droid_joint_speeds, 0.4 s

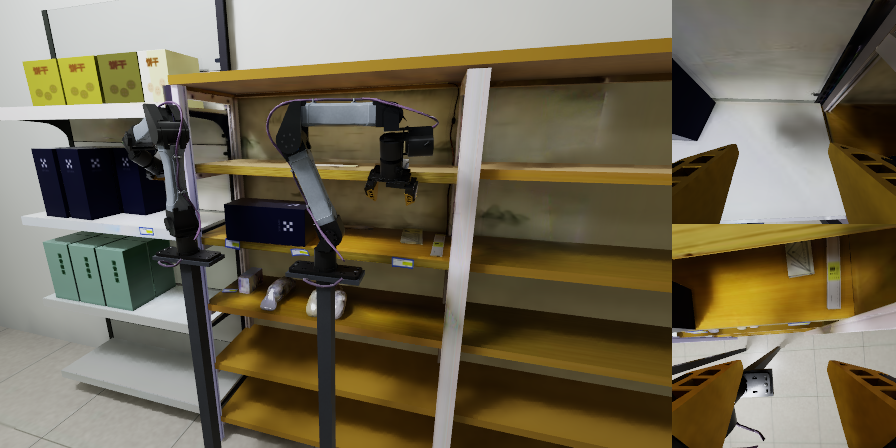R joints -81 68 67 -87 -28 -76, 103 -393 179, 47 2 -88, -7 -100 -6, 81. L joints 63 91 73 -40 49 47, 278 505 188, 83 -3 -55, 0 -100 6, 85. Camera -828 -508 359, 92 28 -26, 28 -96 0

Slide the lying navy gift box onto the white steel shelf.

[0.01, 0.03, -0.57, 0.34, -0.11, 0.50, 0.41, 0.01, 0.16, -0.04, -0.20, 0.16, -0.18, 0.31]
